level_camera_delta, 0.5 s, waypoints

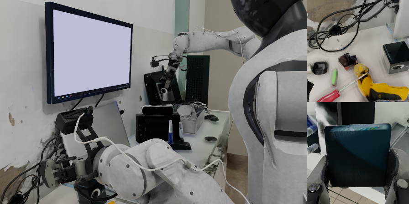R 63 183 1248, -36 93 -6, -16 0 99, 65. L -201 258 507, -75 26 61, 63 -1 78, 120. Camera 477, 0 21 98, 100 0 0

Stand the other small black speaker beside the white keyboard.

R449508340500462500484
